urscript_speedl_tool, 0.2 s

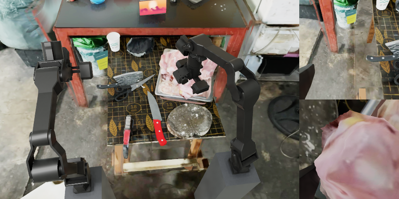R 180 817 685, 1 100 -1, -40 1 92, 72. L -303 659 628, -9 66 74, 99 1 12, 86. Camera 941, 0 80 60, 100 0 0

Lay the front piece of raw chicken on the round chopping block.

speedl(in_tool([0.135, -0.194, 0.008, 0.00, 0.00, 0.00]), a=5) # right
rq_move(61) # right
speedl(in_tool([0.000, 0.000, 0.000, 0.00, 0.00, 0.00]), a=5) # left
rq_move(0) # left
